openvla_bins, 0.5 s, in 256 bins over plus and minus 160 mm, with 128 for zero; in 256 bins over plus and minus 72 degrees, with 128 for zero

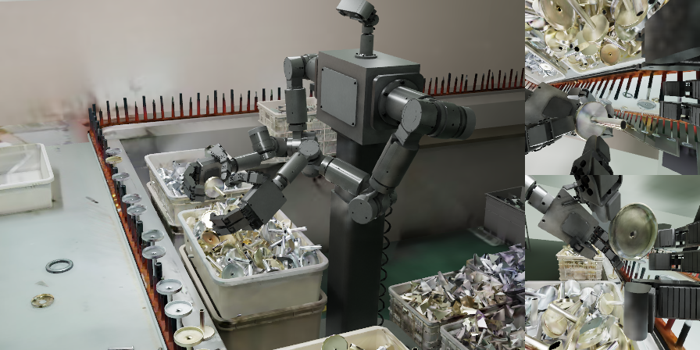R -145 31 1872, 39 42 -82, 82 -57 10, 52, tips -58 -62 139, -75 -127 142, -47 -137 137, -6 -90 64. L -103 78 1801, -75 -17 64, -34 93 -15, 89, tips -59 64 141, -77 161 130, -57 190 129, -11 105 32. Camera 986, 0 -94 -34

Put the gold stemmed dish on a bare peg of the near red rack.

128 128 128 128 128 128 95 128 128 128 128 128 128 128 128 128 128 128 128 129 128 125 128 128 128 183 128 128 128 128 128 128 128 128 128 128 128 128
